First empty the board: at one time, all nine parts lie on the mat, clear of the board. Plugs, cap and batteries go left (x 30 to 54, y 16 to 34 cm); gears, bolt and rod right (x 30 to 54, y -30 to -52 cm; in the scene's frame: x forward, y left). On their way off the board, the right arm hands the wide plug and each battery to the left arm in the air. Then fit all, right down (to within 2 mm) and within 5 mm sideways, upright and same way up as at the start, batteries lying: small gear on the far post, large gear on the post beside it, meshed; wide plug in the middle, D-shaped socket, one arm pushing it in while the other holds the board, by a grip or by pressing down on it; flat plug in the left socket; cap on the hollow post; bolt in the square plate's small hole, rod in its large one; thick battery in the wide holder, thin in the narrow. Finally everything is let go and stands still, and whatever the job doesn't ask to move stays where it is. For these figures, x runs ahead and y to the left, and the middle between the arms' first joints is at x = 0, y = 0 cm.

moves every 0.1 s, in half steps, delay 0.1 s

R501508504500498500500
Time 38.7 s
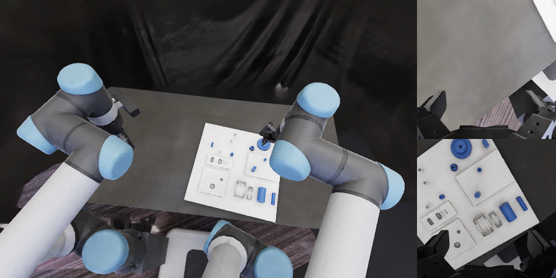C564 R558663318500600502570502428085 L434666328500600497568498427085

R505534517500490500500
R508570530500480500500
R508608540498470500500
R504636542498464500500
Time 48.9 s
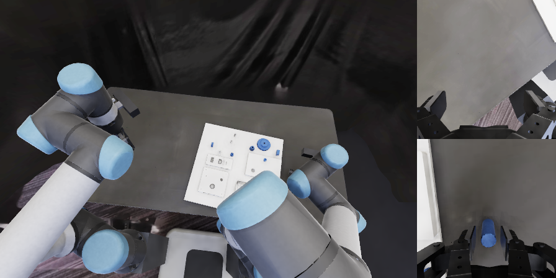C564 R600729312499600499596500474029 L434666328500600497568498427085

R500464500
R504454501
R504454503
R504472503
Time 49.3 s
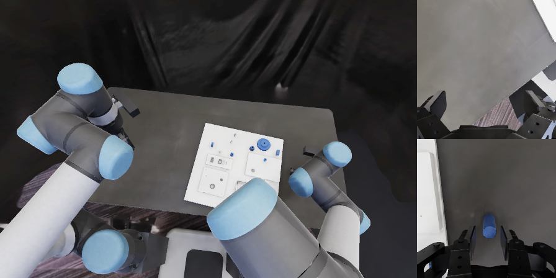C564 R599724312499600499596501474029 L434666328500600497568498427085

R504484503
R504496501
R504496501
R504496501
R502496500
R502496500
R502496500
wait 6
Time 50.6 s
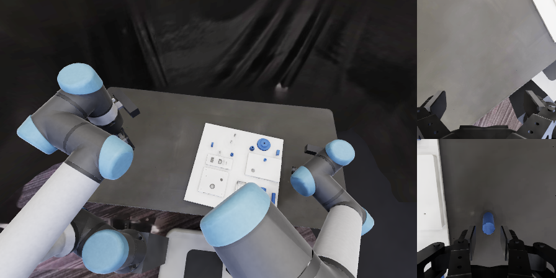C564 R600721312499600499596500474029 L434666328500600497568498427085

R491500515
R462504548
R419510590500496500500
R381516617
R356518619502494500500
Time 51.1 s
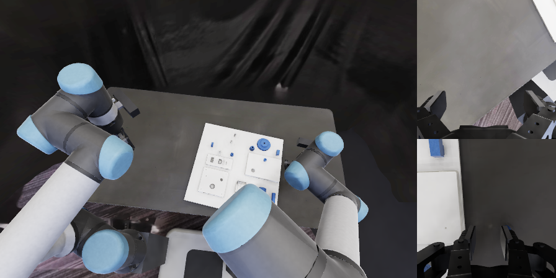C564 R591722322500600499597500475029 L434666328500600497568498427085

R360520599
R396516563
R449510529
R484504507
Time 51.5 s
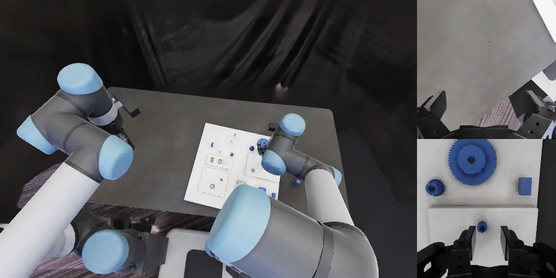C564 R570724338500600500597500476029 L434666328500600497568498427085

hold
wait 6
R500510500
R500520500
R500526498
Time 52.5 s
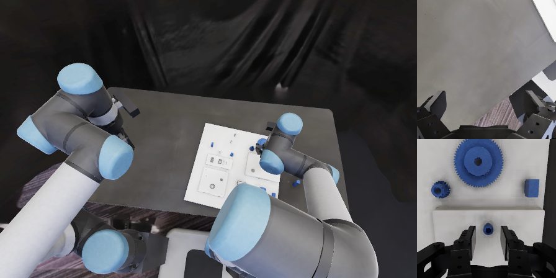C564 R569725339500600500597500476029 L434666328500600497568498427085

R498528498
R499522496
R499516496
R499506496500498500472
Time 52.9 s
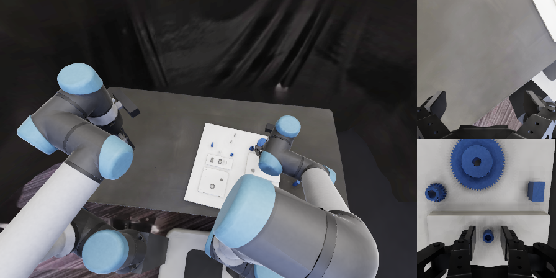C564 R569729339500600500597500476029 L434666328500600497568498427085

R497504495500498500472
R497502495498500500473
R497500495498500500488
R499494496498500500488
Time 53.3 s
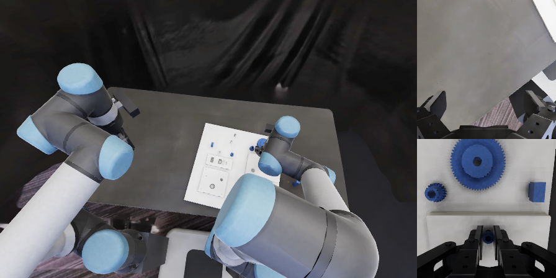C564 R569729339500600500597500477012 L434666328500600497568498427085

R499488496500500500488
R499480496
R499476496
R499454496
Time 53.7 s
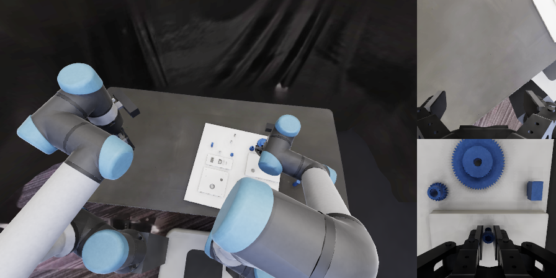C564 R569727339500600500597500477012 L434666328500600497568498427085

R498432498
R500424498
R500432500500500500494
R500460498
